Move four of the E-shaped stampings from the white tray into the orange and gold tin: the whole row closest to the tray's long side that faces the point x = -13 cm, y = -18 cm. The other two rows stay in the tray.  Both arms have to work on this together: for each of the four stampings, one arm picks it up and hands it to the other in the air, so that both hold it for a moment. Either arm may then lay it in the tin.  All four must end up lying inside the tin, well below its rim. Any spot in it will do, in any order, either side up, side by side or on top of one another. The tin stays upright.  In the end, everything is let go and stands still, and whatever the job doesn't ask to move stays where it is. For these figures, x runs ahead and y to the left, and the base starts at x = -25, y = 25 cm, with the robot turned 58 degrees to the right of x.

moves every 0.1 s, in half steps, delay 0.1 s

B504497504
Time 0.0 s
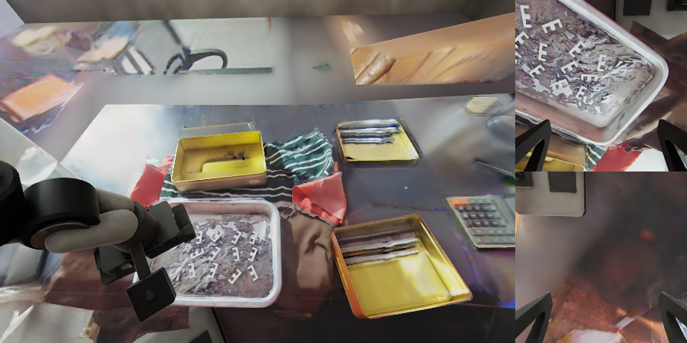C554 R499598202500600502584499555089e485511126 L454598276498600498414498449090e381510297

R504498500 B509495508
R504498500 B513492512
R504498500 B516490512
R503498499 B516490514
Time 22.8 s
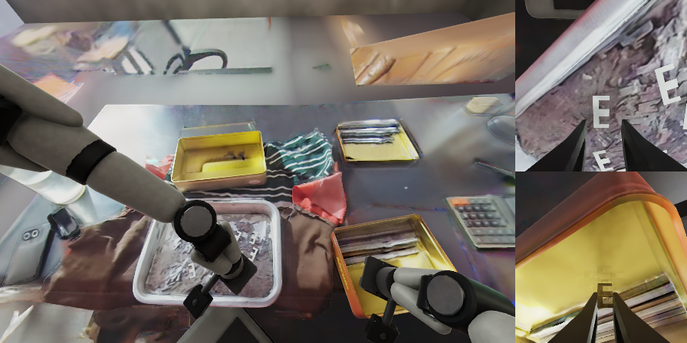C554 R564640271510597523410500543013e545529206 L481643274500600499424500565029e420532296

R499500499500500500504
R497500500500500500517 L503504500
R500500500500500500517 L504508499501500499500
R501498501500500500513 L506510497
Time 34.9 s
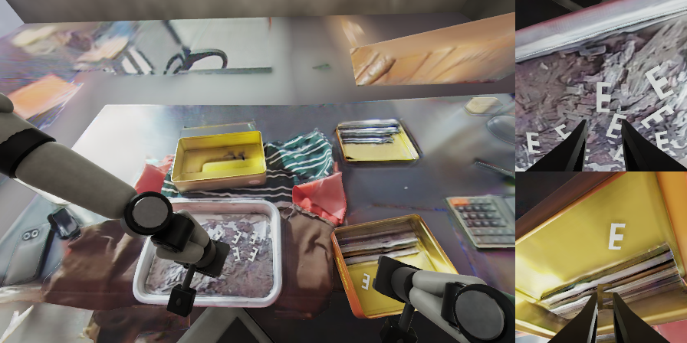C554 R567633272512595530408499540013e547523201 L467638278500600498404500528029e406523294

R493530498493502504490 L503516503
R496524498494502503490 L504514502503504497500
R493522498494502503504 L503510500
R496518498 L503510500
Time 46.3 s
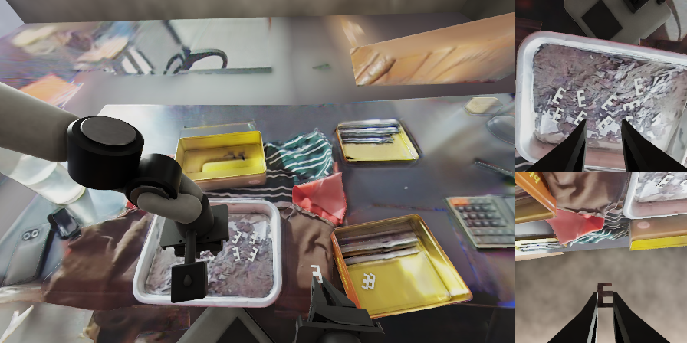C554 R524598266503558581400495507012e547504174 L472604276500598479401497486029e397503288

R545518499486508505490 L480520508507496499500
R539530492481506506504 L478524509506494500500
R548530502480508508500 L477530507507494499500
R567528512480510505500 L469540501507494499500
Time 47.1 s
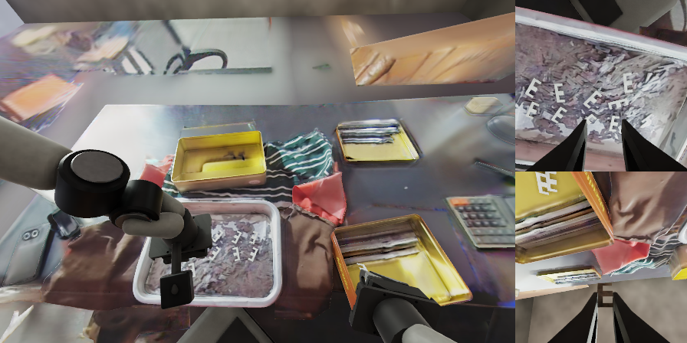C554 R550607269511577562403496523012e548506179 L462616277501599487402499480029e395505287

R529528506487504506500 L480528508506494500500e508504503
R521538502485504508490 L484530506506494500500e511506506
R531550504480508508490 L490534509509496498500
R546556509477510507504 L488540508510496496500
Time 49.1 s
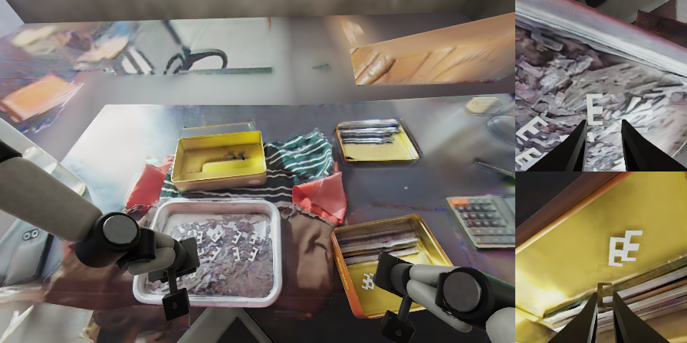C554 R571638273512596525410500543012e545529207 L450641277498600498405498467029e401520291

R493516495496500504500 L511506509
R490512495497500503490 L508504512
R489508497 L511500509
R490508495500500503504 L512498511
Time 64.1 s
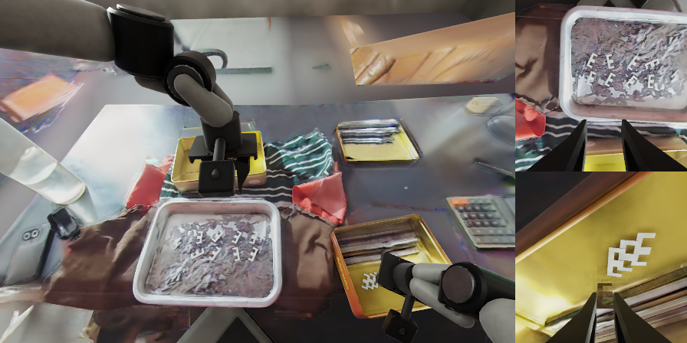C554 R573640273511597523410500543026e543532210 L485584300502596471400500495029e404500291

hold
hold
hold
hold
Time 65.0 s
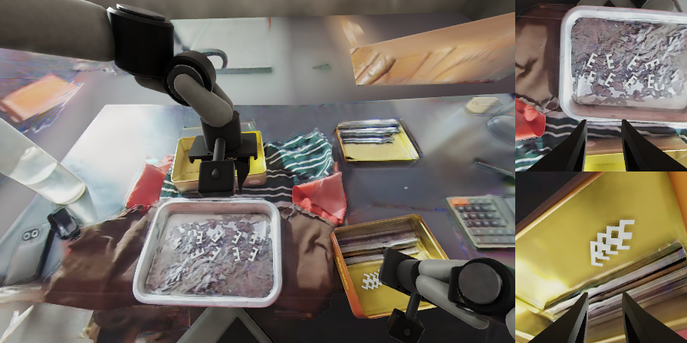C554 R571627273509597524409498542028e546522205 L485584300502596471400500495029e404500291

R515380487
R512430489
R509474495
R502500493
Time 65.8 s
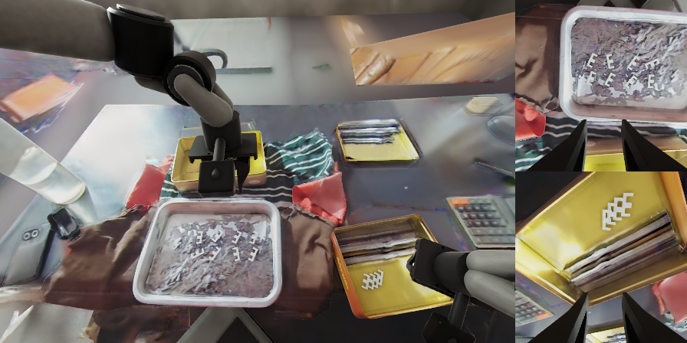C554 R573611271511597524410500543028e547510199 L485584300502596471400500495029e404500291

hold
hold
hold
hold
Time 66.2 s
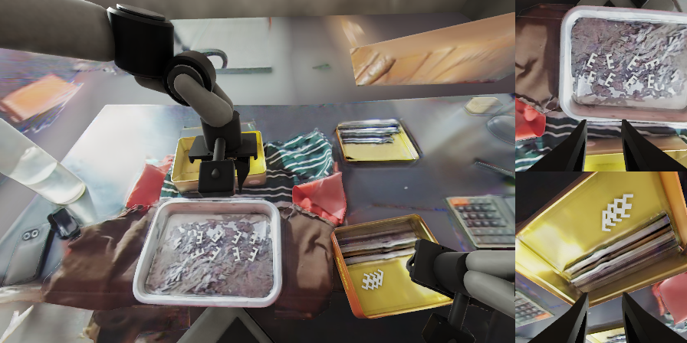C554 R573612271511597524410500543028e547510199 L485584300502596471400500495029e404500291

hold
hold
hold
hold
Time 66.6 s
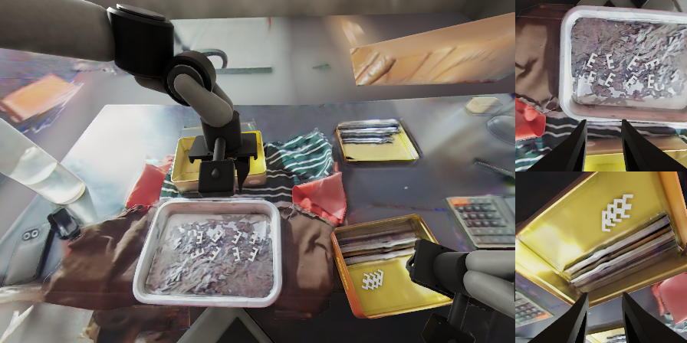C554 R573612271511597524410500543028e547510199 L485584300502596471400500495029e404500291

hold
hold
hold
hold
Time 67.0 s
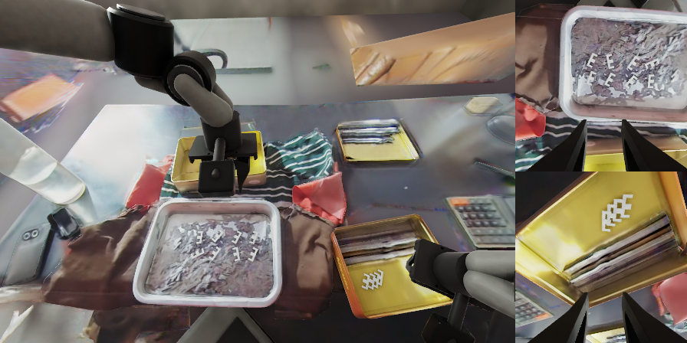C554 R573612271511597524410500543028e547510199 L485584300502596471400500495029e404500291

done
